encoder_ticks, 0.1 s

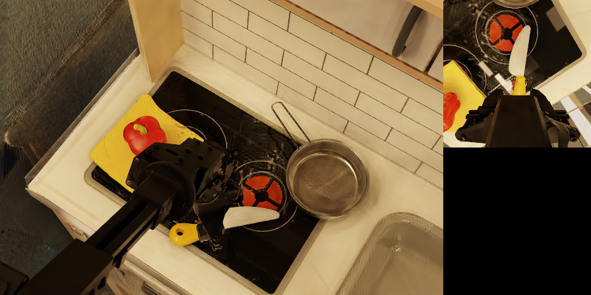R joints 6 10 32 2 45 42, 276 28 51, 1 1 -100, -62 -79 -1, 37. Camera 96 -113 765, 34 22 -92, 54 -84 0
2121,2165,2410,2070,2562,2529,37

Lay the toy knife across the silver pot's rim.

2114,2164,2414,2070,2558,2530,36
